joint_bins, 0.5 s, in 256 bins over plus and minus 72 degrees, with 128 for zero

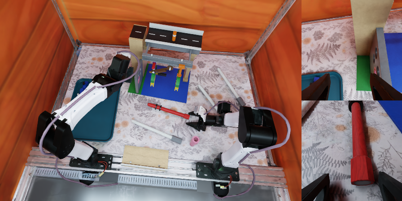R joints -2 100 28 0 -61 -67, 261 -175 15, 21 86 -46, 97 -25 -3, 60. L joints -25 83 67 -23 -20 -9, 408 179 221, 80 -1 -61, -8 -99 -9, 50. Camera -135 19 940, 47 2 -88, 8 -100 2

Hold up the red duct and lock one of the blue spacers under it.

129 129 130 128 127 129 172 128 128 128 128 128 128 142
